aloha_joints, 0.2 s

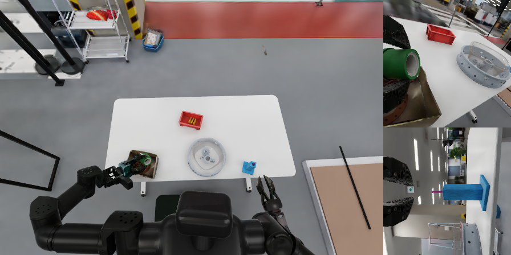R joints 61 -50 6 -97 150 65 9, 241 -359 160, 98 20 0, -20 98 0, 23. L joints -40 85 -84 -96 -11 -33 9, 367 280 88, 51 -70 -51, -65 8 -75, 56. Camera 69 41 1227, 41 -2 -91, -2 -100 2
[-0.702, 1.490, -1.467, -1.680, -0.201, -0.570, 0.160, 0.59, 1.056, -0.867, 0.102, -1.692, 2.617, 1.137, 0.161, 0.25]

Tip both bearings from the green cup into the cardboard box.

[-0.746, 1.475, -1.436, -1.614, -0.301, -0.622, 0.089, 0.15, 1.056, -0.867, 0.102, -1.692, 2.617, 1.137, 0.161, 0.25]
